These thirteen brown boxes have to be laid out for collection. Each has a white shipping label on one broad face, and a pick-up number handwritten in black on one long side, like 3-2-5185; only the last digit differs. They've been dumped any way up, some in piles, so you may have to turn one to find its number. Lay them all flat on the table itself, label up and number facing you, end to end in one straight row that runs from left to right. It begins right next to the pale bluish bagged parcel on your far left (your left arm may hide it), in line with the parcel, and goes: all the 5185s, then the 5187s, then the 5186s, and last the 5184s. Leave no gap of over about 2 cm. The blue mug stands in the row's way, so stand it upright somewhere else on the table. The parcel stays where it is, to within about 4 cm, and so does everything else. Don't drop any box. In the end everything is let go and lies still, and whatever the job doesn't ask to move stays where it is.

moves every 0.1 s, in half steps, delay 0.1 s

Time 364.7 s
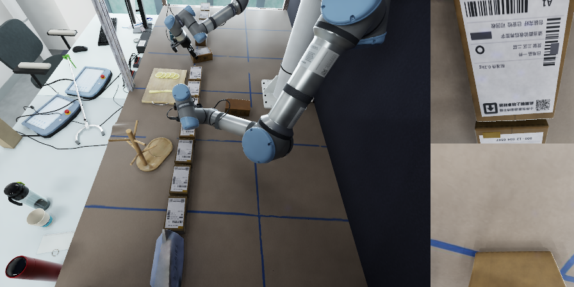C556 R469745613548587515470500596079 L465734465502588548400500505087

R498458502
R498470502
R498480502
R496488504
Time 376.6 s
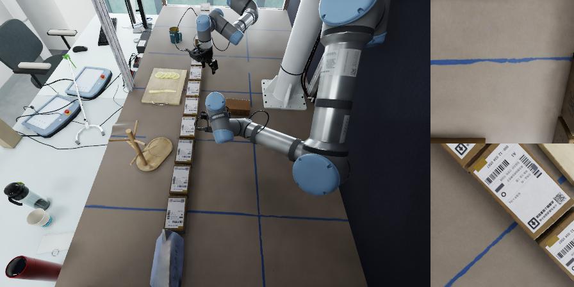C556 R494724533512599504436505577088 L502722438502588548400500505087

R572550334504574463500
R581546327508580461500
R589540324512580459500
R593532330516580458500
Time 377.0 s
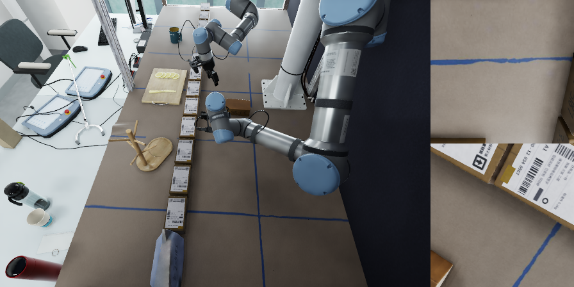C556 R503730513528596499465511593088 L502722438502588548400500505087

R594524340518576460500
R592516354520570462500
R584508373521560466500
R570502396517548472500
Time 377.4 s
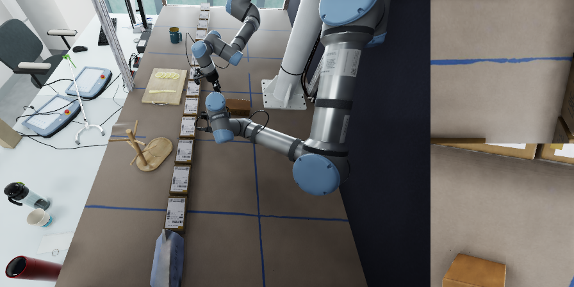C556 R514733494542591495497506600088 L502722438502588548400500505087

R552498422514536479500
R533498450509522485500
R519498470505512491500
R510498483504506496500
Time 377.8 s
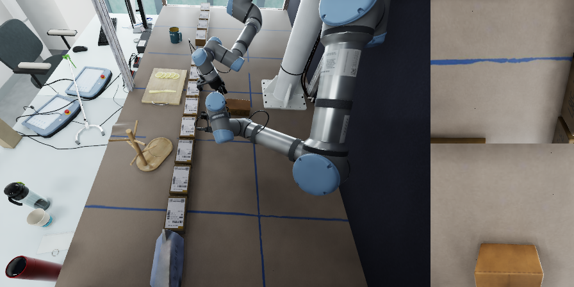C556 R520734486549587494511500599088 L502722438502588548400500505087

R505498491
R501496494
R502496496
R500498498
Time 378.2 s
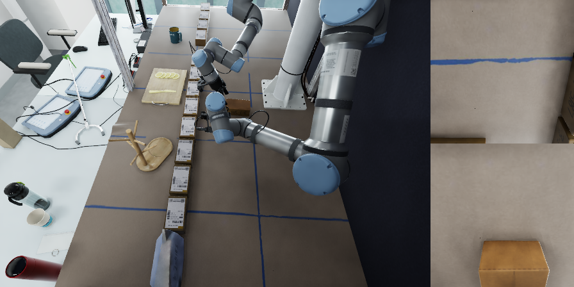C556 R520734485550587494513499599088 L502722438502588548400500505087

hold
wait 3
R502506502486508501500
R506514503474514503500
R509520507464522506500
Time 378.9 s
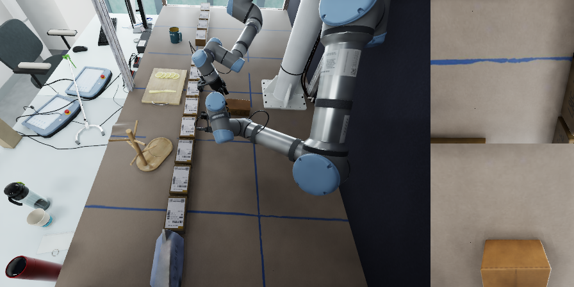C556 R521734484549586491514502599088 L502722438502588548400500505087

R511526511458526506500
R513528511466520505500
R517532508476514502500
R519532506486508501500
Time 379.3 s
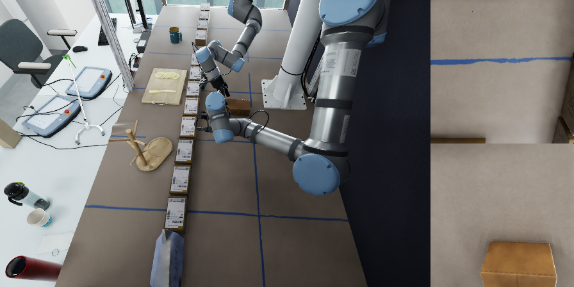C556 R522737485546585473523518596088 L502722438502588548400500505087

R516526496492504501500
R511520487
R507518487506498499500
R505518491514494499500
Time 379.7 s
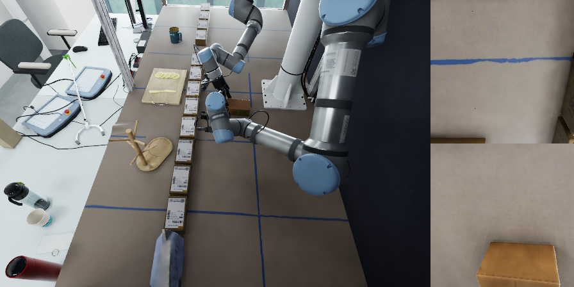C556 R524740484545584470524521595088 L502722438502588548400500505087

R509518493524486496500
R512520497532482495500
R514524501530482495500
R514524503526484497500
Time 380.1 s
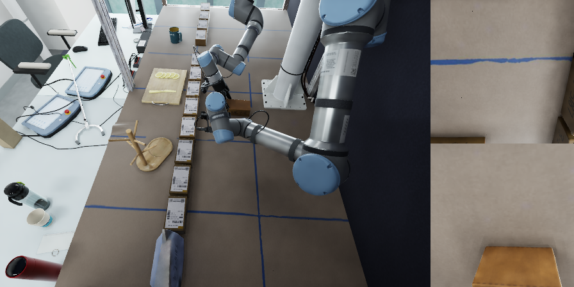C556 R525742483548586481519511598088 L502722438502588548400500505087

R515524505522488498500
R515524505518490498500
R515522505512494499500
R514520503508496499500
